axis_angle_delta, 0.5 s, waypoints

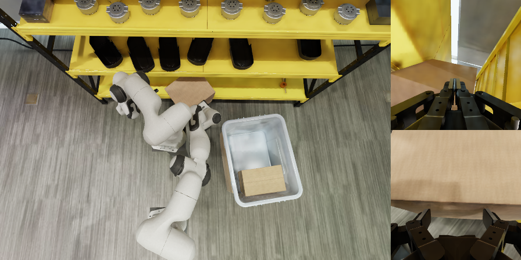R 154 520 187, -34 49 -80, 77 63 5, 75. L -177 681 176, 80 58 -16, -1 28 96, 2. Camera 125 4 1648, 0 23 -97, 100 -2 0

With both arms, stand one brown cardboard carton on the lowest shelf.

right rotation: 0.32 0.75 -0.58 0.1; gripper: 7.6
left position: 2.9 -2.9 -1.2; rotation: -0.85 -0.36 0.39 25.3; gripper: 3.4
